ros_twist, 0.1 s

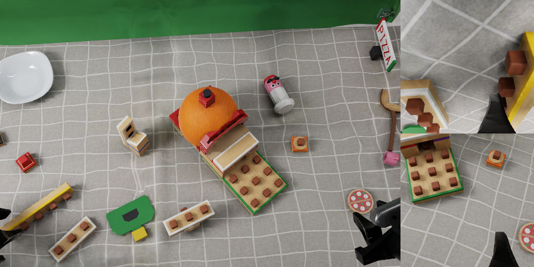R 243 -250 171, 66 24 -71, 34 -94 0, 39. L 295 389 48, 28 -41 -87, 82 57 0, 40. Camera 94 41 929, 38 -3 -92, -7 -100 0

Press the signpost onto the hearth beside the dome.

right_twist: {linear: {x: 0.000, y: 0.000, z: 0.000}, angular: {x: 0.00, y: 0.00, z: 0.00}}
right_gripper: {position: 0.040}
left_twist: {linear: {x: 0.015, y: -0.017, z: -0.041}, angular: {x: 0.00, y: 0.00, z: 0.00}}
left_gripper: {position: 0.039}
